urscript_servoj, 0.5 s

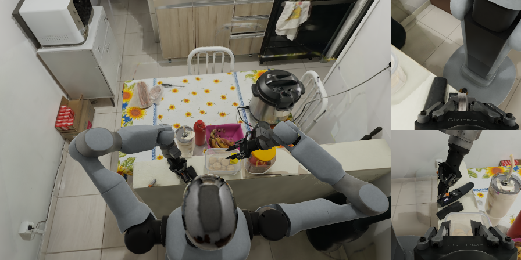R joints -137 -8 108 120 59 -31 -60, 339 -134 204, 6 74 -67, 100 -9 0, 35. L joints 120 62 -61 -108 -50 -19 53, 291 76 47, -40 -28 -87, -57 82 0, 14. Camera -128 30 1229, 51 -2 -86, -7 -100 -2
servoj([-2.3937, -0.1481, 1.8843, 2.1023, 1.0363, -0.5376, -1.0433]) # right
rq_move(167) # right
servoj([2.0891, 1.0752, -1.0718, -1.8840, -0.8710, -0.3330, 0.9310]) # left
rq_move(221) # left

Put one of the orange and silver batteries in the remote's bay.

rq_move(168) # right
servoj([2.1104, 1.0762, -1.0654, -1.8647, -0.8562, -0.3443, 0.9235]) # left
rq_move(255) # left
